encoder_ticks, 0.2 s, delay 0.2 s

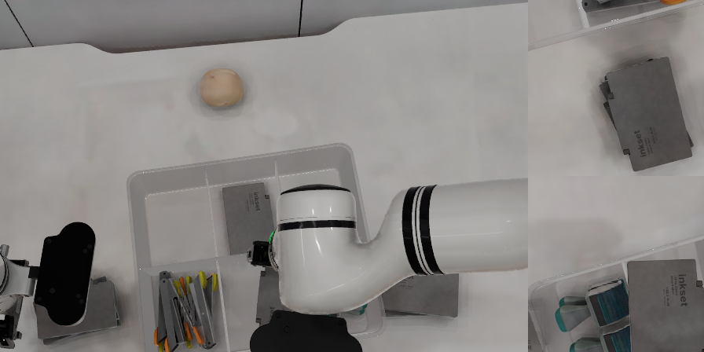R joints 98 100 14 70 87 -59 -261, 331 7 123, 15 1 -99, 20 98 4, 59. L joints -47 -68 150 83 -73 -64 54, 318 334 83, 2 14 -99, -99 16 0, 62. Camera 162 54 939, 32 -3 -95, -10 -99 0
3158,3184,2213,2845,3041,1379,-925,59,1511,1274,3752,2992,1216,1315,2664,62

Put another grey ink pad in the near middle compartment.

3217,3272,2233,2721,3052,1365,-1108,44,1511,1274,3750,2988,1212,1315,2668,63
